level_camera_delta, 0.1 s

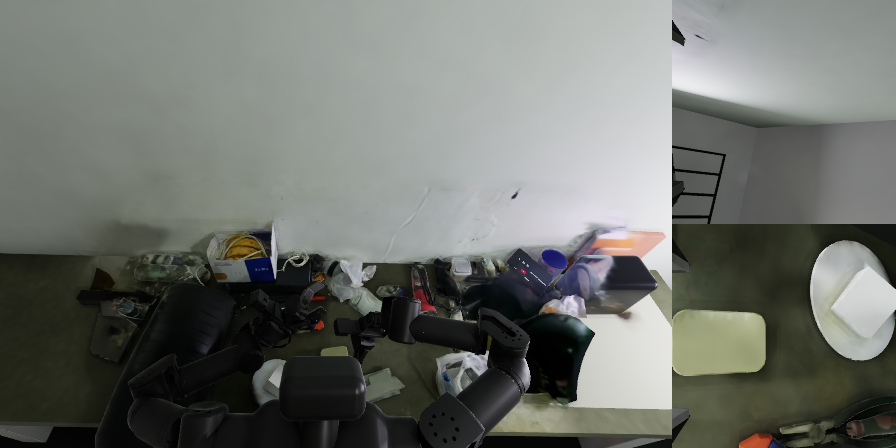R 60 1124 443, -47 88 -8, -16 1 99, 94. L -15 833 481, 78 -58 22, 8 -26 -96, 92. Camera 1206, 2 74 67, 100 -2 0

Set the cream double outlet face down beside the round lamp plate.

R507452503501500500508 L500500500500500500501
